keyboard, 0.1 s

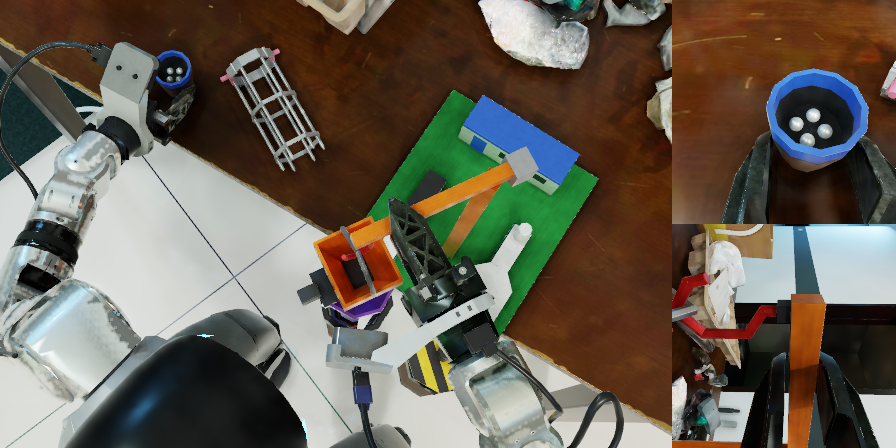R 51 684 176, -46 0 89, 1 -100 1, 14. L -196 967 410, 45 44 78, 87 -3 -49, 41. Camera 987, 0 97 24, 100 0 0

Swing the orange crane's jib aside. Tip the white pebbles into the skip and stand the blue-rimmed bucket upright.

R> a1 w4 e1 x14 L> x41
